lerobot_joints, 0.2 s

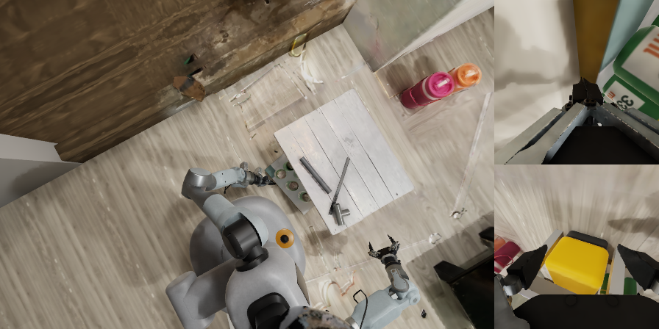R joints -42 60 18 75 145 -10 66, 534 -244 202, 32 43 -84, -93 -3 -37, 92. L joints 82 -51 2 -63 -132 26 21, 213 243 13, 61 -53 -59, 73 6 69, 0. Camera 93 363 1501, 2 4 -100, 88 -48 0
{"right_j1.pos": -42.3, "right_j2.pos": 59.7, "right_j3.pos": 18.0, "right_j4.pos": 75.3, "right_j5.pos": 144.9, "right_j6.pos": -10.2, "right_j7.pos": 66.5, "right_grip.pos": 100, "left_j1.pos": 82.3, "left_j2.pos": -51.3, "left_j3.pos": 2.2, "left_j4.pos": -63.1, "left_j5.pos": -132.1, "left_j6.pos": 25.6, "left_j7.pos": 21.2, "left_grip.pos": 0}

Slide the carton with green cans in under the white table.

{"right_j1.pos": -42.3, "right_j2.pos": 59.7, "right_j3.pos": 18.0, "right_j4.pos": 75.3, "right_j5.pos": 144.9, "right_j6.pos": -10.2, "right_j7.pos": 66.5, "right_grip.pos": 100, "left_j1.pos": 80.3, "left_j2.pos": -50.9, "left_j3.pos": 1.3, "left_j4.pos": -63.0, "left_j5.pos": -133.2, "left_j6.pos": 25.9, "left_j7.pos": 20.1, "left_grip.pos": 0}
